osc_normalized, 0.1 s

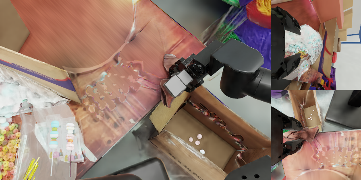R 350 -369 58, 11 3 -99, 93 34 11, 36. L 273 439 269, 75 -33 -58, -40 -92 0, 82. Camera 147 -47 863, 26 -19 -95, -35 -93 9

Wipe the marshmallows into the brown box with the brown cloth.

[0.099, 0.037, -0.004, 0.000, 0.000, 0.000, 0.19, 0.000, 0.000, 0.000, 0.000, 0.000, 0.000, -1.00]
